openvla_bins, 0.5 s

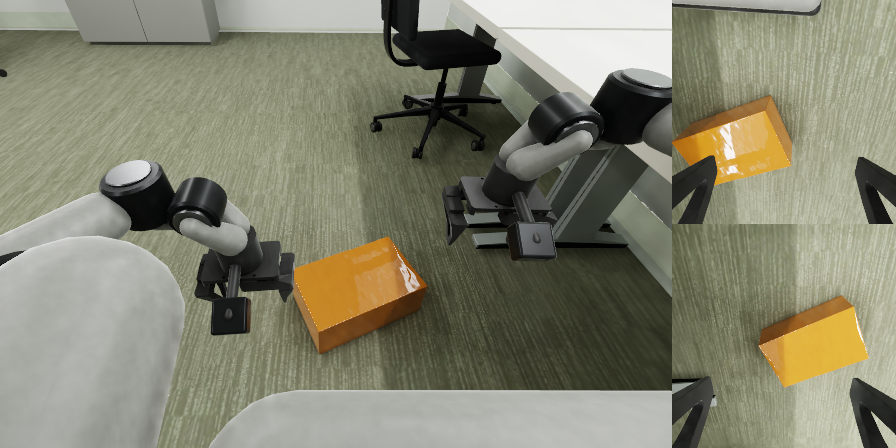R 220 21 503, -3 70 71, -100 -2 -2, 89. L -127 114 521, 3 72 69, -100 6 -2, 89. Base. Camera 1078, 2 -71 -70

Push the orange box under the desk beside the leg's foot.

128 128 128 128 128 128 253 128 128 128 128 128 128 252 139 144 126
